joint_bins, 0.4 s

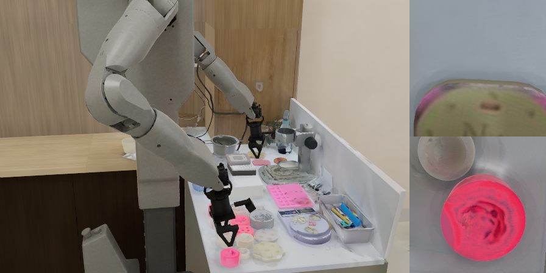R joints 47 -59 9 107 -70 -32 -23, 188 -436 98, 18 -1 -98, -1 -100 0, 89. L joints 43 47 -91 -56 68 33 9, 524 418 18, 14 -6 -99, -41 -91 0, 88. Torso joints -50. Base. Camera -90 -1742 918, 15 93 -34, 99 -16 0

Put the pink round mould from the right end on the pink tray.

112 133 141 113 135 128 134 252 128 128 128 128 128 128 128 254 128 128 128 128
